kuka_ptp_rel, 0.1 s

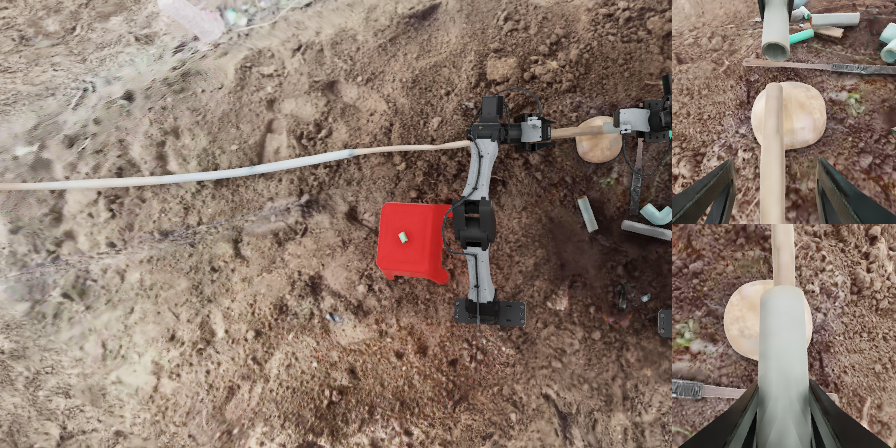R joints 8 137 127 -66 -31 -82, 502 -102 146, 14 55 -82, 98 3 19, 30. L joints -3 134 112 -52 55 81, 493 102 149, 12 -83 -55, -99 -4 -15, 54. Camera 23 -21 1811, 12 40 -91, 6 -91 -40

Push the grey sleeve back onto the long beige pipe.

R: PTP_REL {A1 0.37, A2 0.40, A3 0.46, A4 -0.23, A5 1.88, A6 0.41}
R: GRIP(0.0)
L: PTP_REL {A1 0.44, A2 1.35, A3 -0.14, A4 0.91, A5 -1.22, A6 0.55}
L: GRIP(54.3)
